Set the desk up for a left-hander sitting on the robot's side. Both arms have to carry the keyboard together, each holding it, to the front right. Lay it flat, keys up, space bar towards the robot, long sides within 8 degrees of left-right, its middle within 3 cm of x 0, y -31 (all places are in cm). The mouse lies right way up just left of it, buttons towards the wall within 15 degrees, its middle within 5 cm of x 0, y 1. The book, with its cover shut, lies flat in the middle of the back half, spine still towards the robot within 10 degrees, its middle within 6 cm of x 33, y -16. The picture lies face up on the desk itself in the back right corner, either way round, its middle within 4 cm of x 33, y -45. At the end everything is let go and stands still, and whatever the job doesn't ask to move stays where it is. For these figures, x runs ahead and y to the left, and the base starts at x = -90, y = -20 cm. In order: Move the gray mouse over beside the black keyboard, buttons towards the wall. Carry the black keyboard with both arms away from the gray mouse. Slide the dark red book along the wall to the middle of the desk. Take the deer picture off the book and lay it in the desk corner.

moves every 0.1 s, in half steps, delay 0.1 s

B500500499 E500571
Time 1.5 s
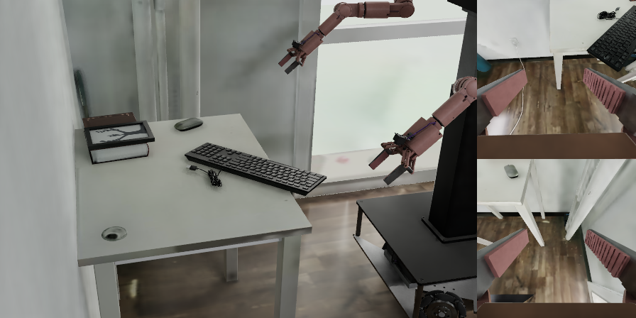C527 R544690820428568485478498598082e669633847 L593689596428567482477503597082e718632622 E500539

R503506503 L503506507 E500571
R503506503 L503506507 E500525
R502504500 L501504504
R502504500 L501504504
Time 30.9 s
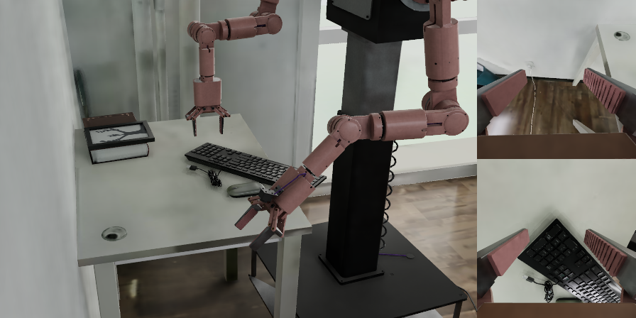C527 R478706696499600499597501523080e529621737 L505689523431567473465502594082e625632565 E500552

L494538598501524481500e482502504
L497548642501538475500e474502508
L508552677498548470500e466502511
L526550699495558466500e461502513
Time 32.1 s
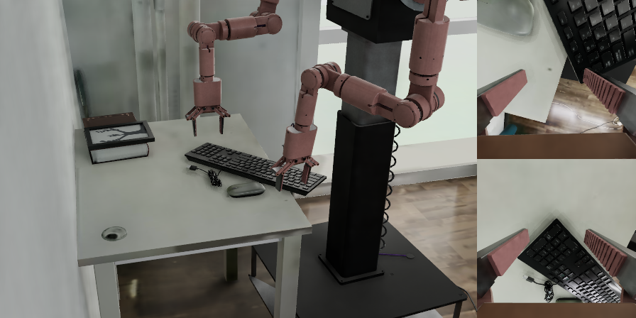C527 R478706696499600499597501523080e529621737 L543708616492599507588504547082e604632574 E500552

L551490518486540491500e481496512
L529492508493524495500e489498507
L509496503497508497500e494498504
hold
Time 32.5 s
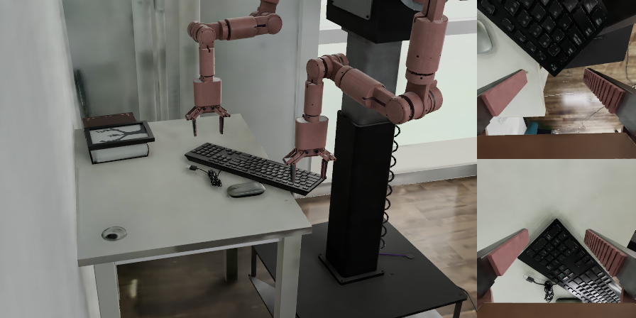C527 R478706696499600499597501523080e529621737 L553706620500600500597500523082e600631576 E500552

hold
hold
hold
R500512500 L501514498
R497524501 L499524497
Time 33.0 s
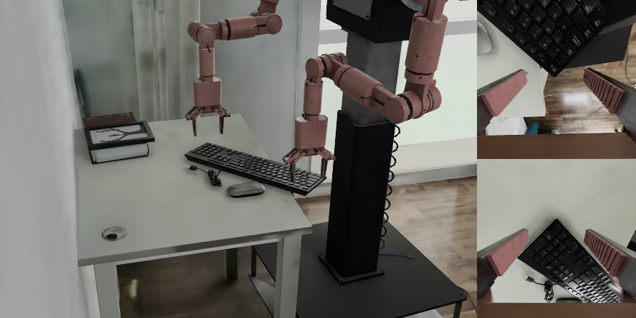C527 R478706696499600499597501523080e529621737 L553706620500600500597500522082e600631577 E500552

R499526502 L499524497
R499526502500502500500 L498524499e521506518
R500526500 L498526499e524506522
R500524500 L504526501
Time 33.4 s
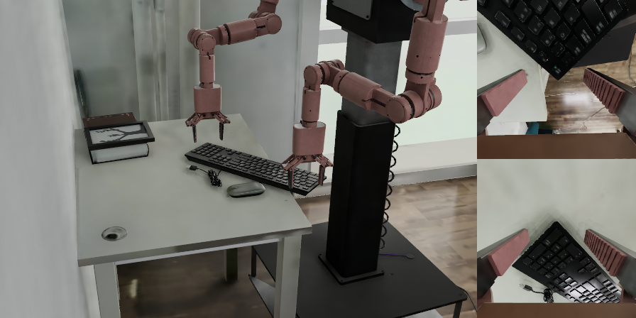C527 R478712697499600499597501523080e529621737 L551712620499600499598501522082e601631579 E500552

R500518494501500498493 L500518506500502500491
R502512488500500500493 L498512512500502500491
R501506492500500500470 L497506508500500500469e507500515
R501502498500500500474 L499502502500500500475e510502512
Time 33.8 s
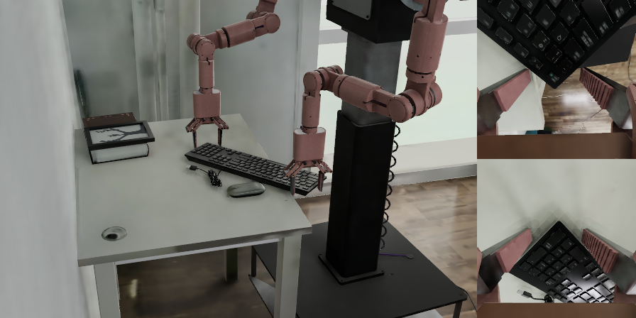C527 R478716696499600500598501522070e528620737 L552715621500600499598500521069e602631580 E500552

R499498497500500500484 L504500501500500500485
R503500499500500500494 L499500502502500501495
R503500499500500500495 L499500502500500500495
R502502501500500500495 L500500500500500500495
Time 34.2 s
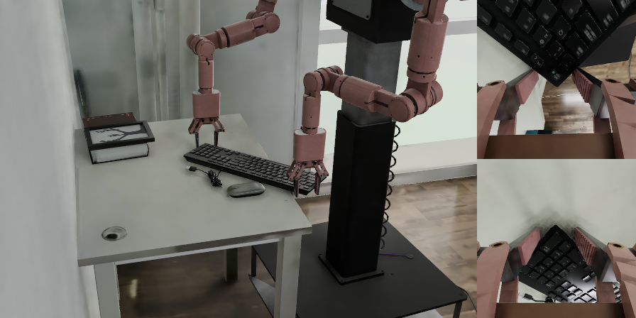C527 R477716696498600500598502521054e527620736 L552716620500600499598500522054e603632582 E500552

R501500498500500500490 L499500502500500500490
hold
L497500501
R503500499
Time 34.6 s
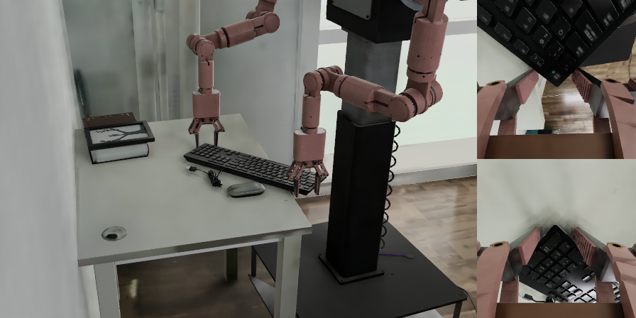C527 R477716696498600500598501521053e527620736 L552716620500600498598500522053e603631582 E500552

R503500497 L499498504
R503498497 L499498504e509502512
R503492497 L497492503e509502512
R503488497 L499488504
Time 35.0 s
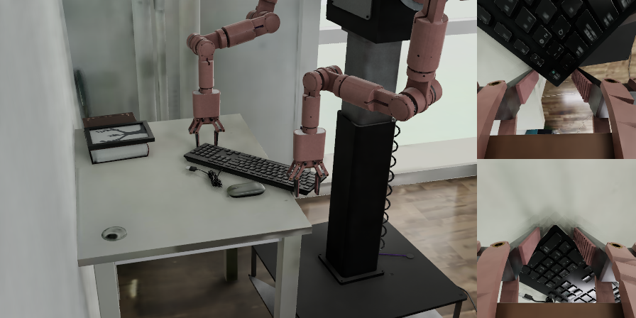C527 R477715696498600500598501521053e527620736 L553716620501600498598500522053e604631583 E500552

R501480496 L499480504
R501474496 L499474504
R501480498 L497480503
R501480498 L497478503
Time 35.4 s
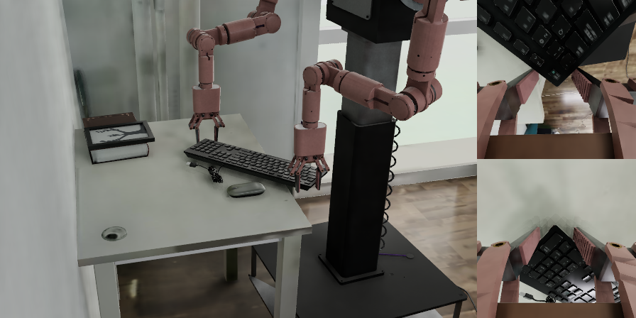C527 R477710696498600500598501521052e528620736 L553711620501600498598499522053e604631584 E500552

R501474498 L497472503
R501474498 L497472503
R501486496 L497484503
R503496497 L497496503
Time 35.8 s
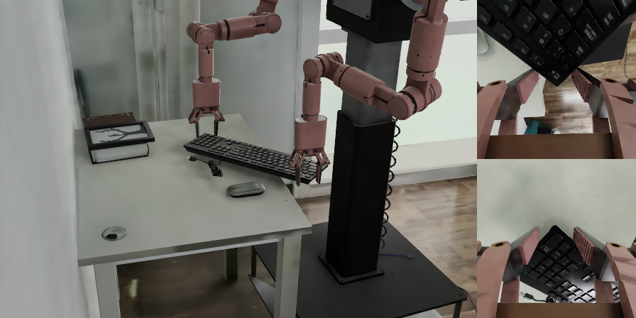C527 R477706696498600500598501521052e529620736 L553707620501600498598499522053e604631584 E500552

hold
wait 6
B503497494
B504495489
B506493485
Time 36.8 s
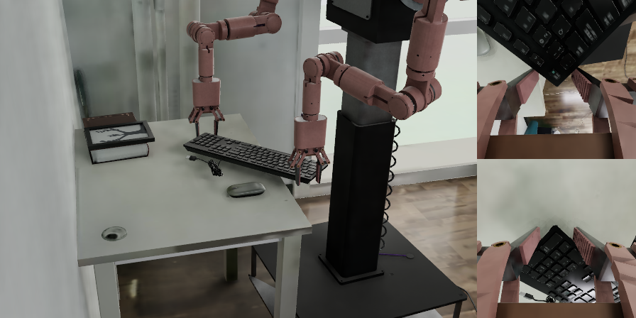C527 R477706696498600500598502521052e529620737 L553706621501600498598499522052e603631585 E500552

B506492481
B507492480
B507492480
B507492480
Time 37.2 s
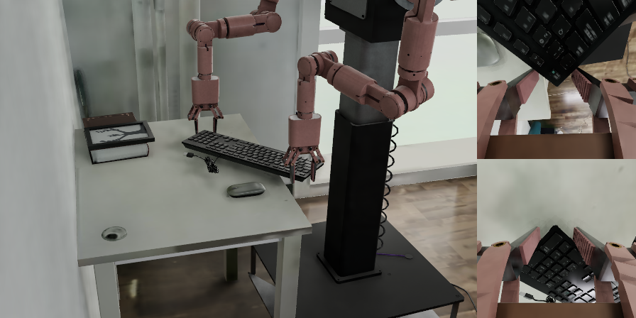C527 R476706702498600501599502517052e529620740 L549706624501600498598499518052e598631586 E500552

B507492480
B506492479
B506491479
B506491479
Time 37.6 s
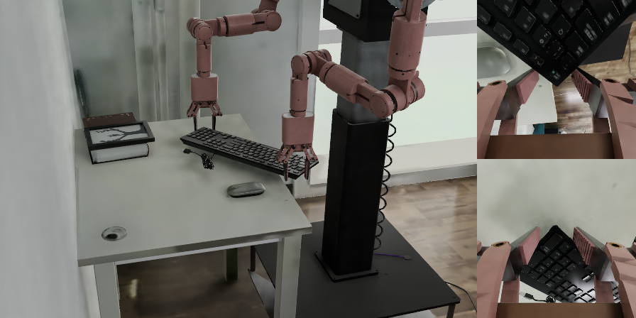C527 R475706709498600501599502513052e529620745 L544706628501600498599499514052e592631588 E500552

B507491480
B507492480
B507492480
B507492480
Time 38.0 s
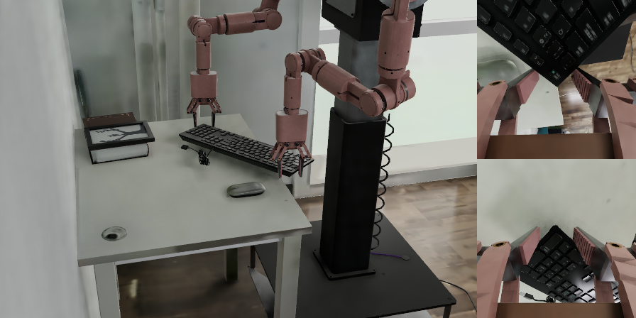C527 R474706716498600501600502509052e530620749 L540706631501600498600499510052e586631590 E500552

B507492480
B507492479
B507492479
B506492479
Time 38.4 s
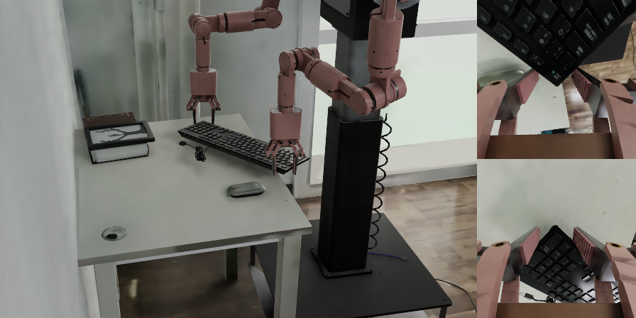C527 R473706721498600501600502505052e531620753 L536706635501600498600499506052e581631591 E500552

B506492480
B506492480
B507492480
B507492480
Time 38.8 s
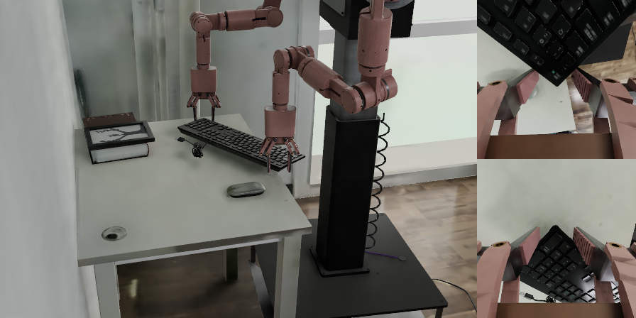C527 R473706728498600501600502501052e532620757 L533706639501600498600499502052e575631594 E500552

B507492479
B507492480
B507491480
B507491480
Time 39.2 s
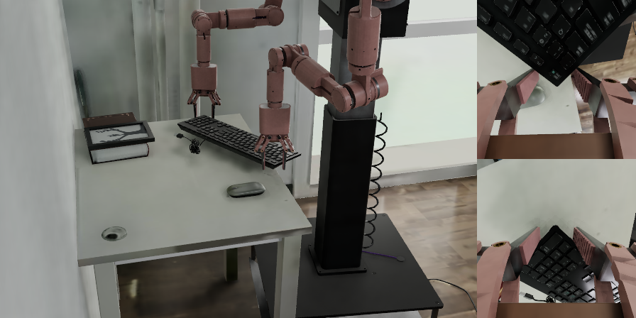C527 R473706734498600501600502497052e533620761 L529706643501600498600499498052e570631596 E500552

B507492479
B507492479
B507492479
B505494485
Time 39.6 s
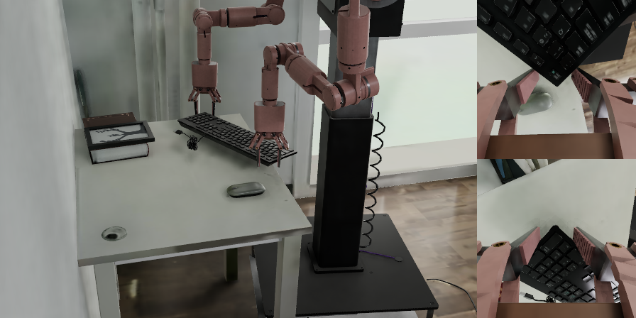C527 R473706741498600501600502493052e534620765 L526706648501600498600499494052e565631599 E500552

B504496491
hold
hold
hold
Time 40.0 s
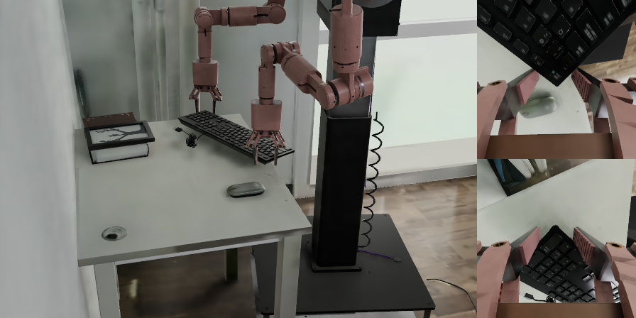C527 R474706744499600501600502491052e535621768 L524706650501600498600499492052e562631601 E500552

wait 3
R504500502 L494500504
R506500506498504500490 L488500503502504500490
R511500511498510500490 L480498503502510500490
R517500517500512500490 L472498503500512502490
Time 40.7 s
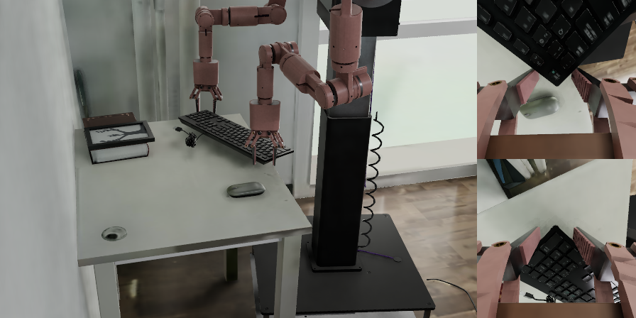C527 R474706746498600500599502489052e536621768 L522706650501600498599499489052e560631601 E500552

R513502511500508500490 L478498503500508502490
R511502511500508500490 L480498505502508500490
R515500515500512500490 L472498505502512500490
R519500515498512500490 L468498504500512502490
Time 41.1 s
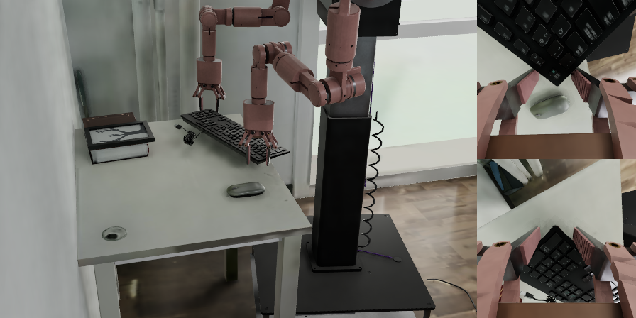C527 R477706750498600501598502481051e540623770 L517706650501600498598499481052e556630601 E500552

R514500509498508500490 L478498503500508502490
R514502509500508498490 L480498505500508500490
R515500513500510498490 L474500507502510500490
R515500515500512500490 L470498507502512500490
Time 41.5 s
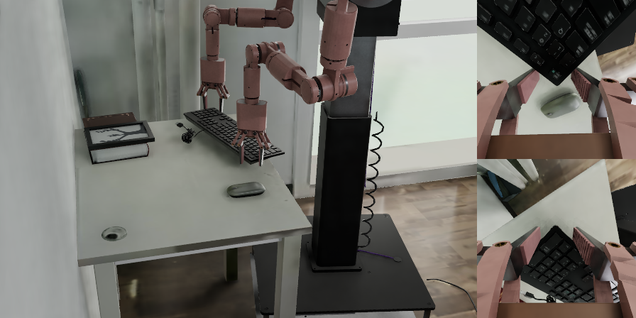C527 R481706753499600501596501472051e544625771 L512707651500600498596499473051e550628601 E500552

R515500513500510500490 L472498507500512500490
R515500511498510500490 L472498509500510502490
R517500511498512500490 L472498509502510502490
R519500511500512500490 L472498509502512500490
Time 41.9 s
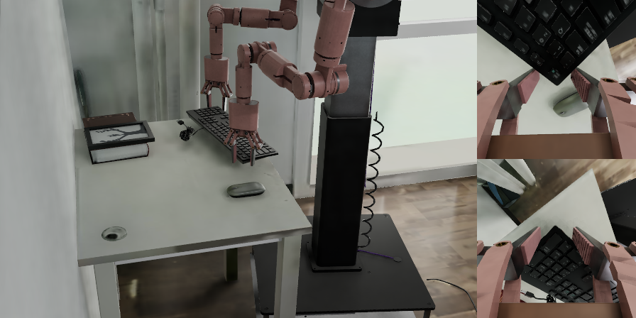C527 R484706756499600501593501464050e547627771 L507707651500600498594499465051e546626602 E500552

R518500509500510500490 L472496509500512500490
R516500509500510500490 L471496511500512502490
R516500509500512500490 L471498511502510502490
R518500509498512500490 L471500511502510500490
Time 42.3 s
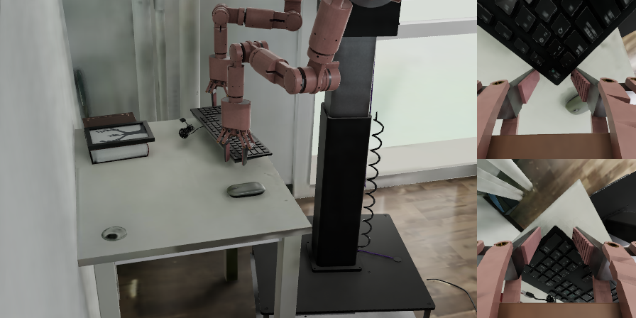C527 R487706759499600501590501456050e551628772 L501706653500600498590499457050e540623603 E500552

R514502507498508500490 L476500509500510500490
R512506507500508500490 L477502511500508500490
R516510505500510500490 L475506513500510500490
R514510505500510500490 L477506511500510500490
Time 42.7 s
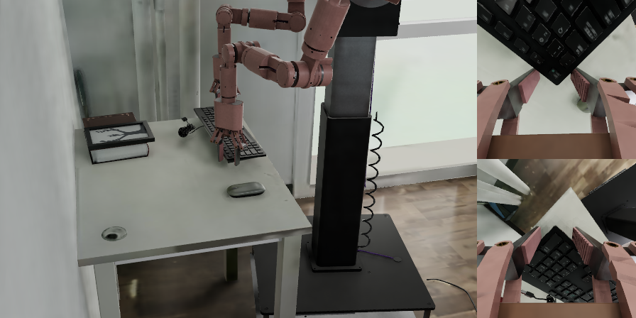C527 R491708762500600501586501449050e554629772 L496707654500600498587499450050e536619605 E500552

R510516502 L484514509502506500490
R508522500498504500490 L488520509502504500490
R506518500 L492516508
R504514498 L496514506
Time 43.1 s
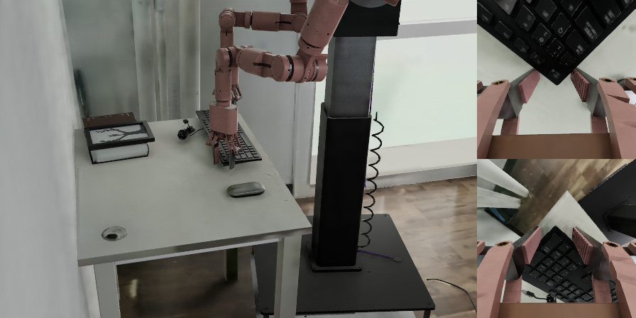C527 R493712763500600501583501445049e557629772 L492711655500600498584499446050e533616607 E500552

R502516496 L498516504e492496498
R500514498 L500514502e492498494
R500510500 L498510498
R500506500500500500533 L500504500502500502533
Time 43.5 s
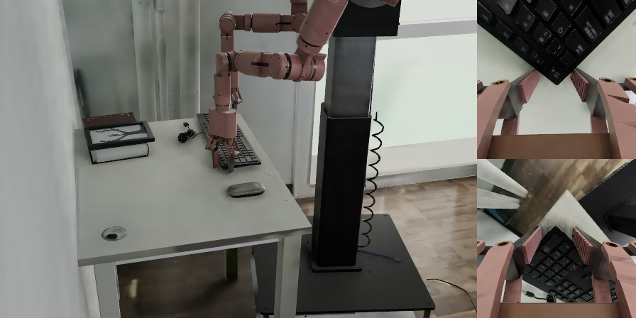C527 R493714763500600501583500445048e557629772 L492714655500600498584499446048e532616608 E500552

R500502500500500500534 L500500504500500500533
R500500498500500500525 L500500502500500500524
R500500500500500500507 L500498500500500500506
L502500500
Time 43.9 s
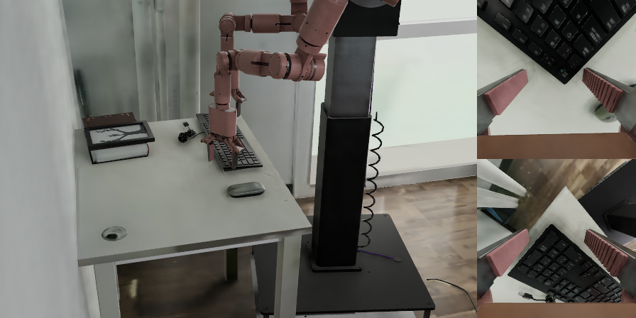C527 R493715762500600500583500445081e557629772 L491713658499600500584501445080e532615608 E500552

hold
hold
R500488502 L500490498
R500476506 L500478496
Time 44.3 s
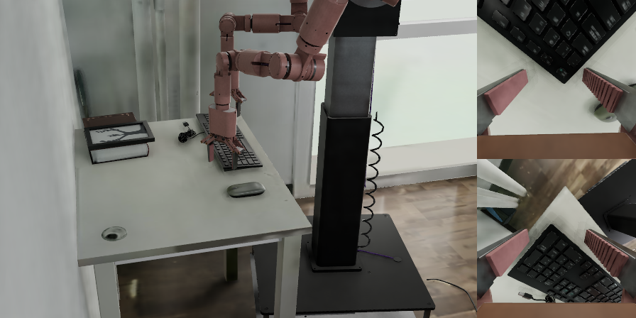C527 R493714762500600500583500445081e557629772 L491713657499600500584501445080e532616608 E500552

R500474506 L500474494
R498474506 L500474494
R500478504 L500480494
R500478504500500502460 L498478496500500500460
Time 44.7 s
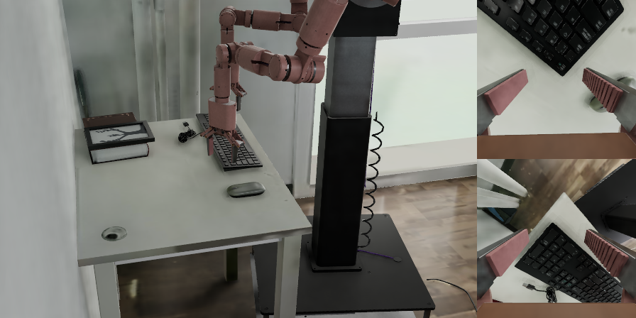C527 R493709763500600500584500445081e557629772 L491707657499600500584501445080e532616606 E500552

R500474504500500502460 L500474496500500500460
R500474504500500500460 L500474498500500500460
R498486502500500500460 L500486498500500500460
R498498500500500500464 L498498500500500500465
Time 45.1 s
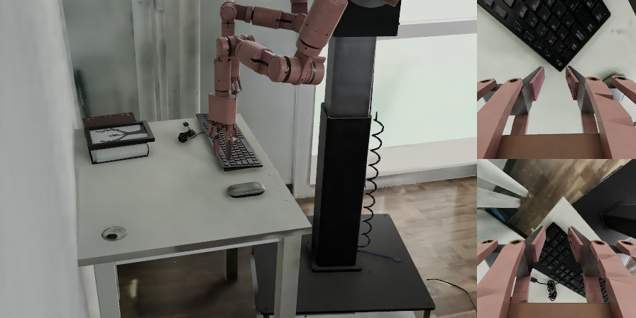C527 R494704763500600499584500445029e557629772 L491702656499600500584501445027e531616604 E500552

R500500500500500500479 L500500500500500500480
hold
hold
hold
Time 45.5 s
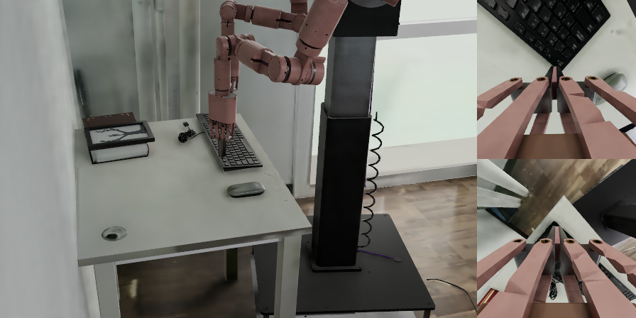C527 R493703763499600499584500445000e557629772 L491702656499600500584501445000e531616604 E500552

hold
B506498504
B511497507
B516497510
B519496512
B520496513
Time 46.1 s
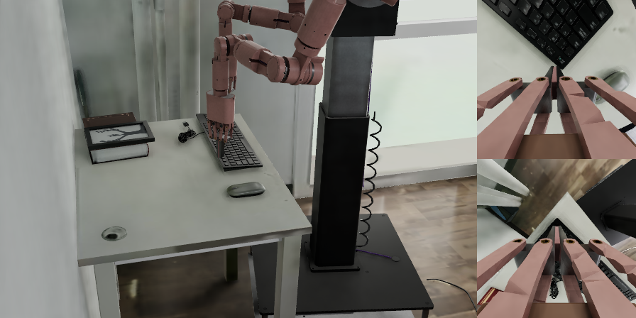C527 R490703762500600499584500446000e553629772 L489702655499600500584501446000e530616604 E500552

B519496513
B519496513
B519496513
B519496513
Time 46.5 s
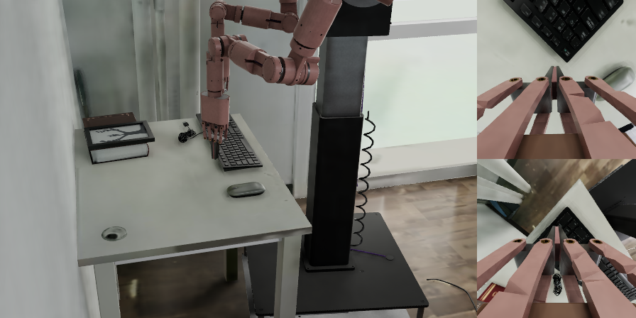C527 R483703760500600499586500448000e546629772 L485702653499600500586501448000e527616603 E500552

B520496513
B520496513
B520496513
B519496512
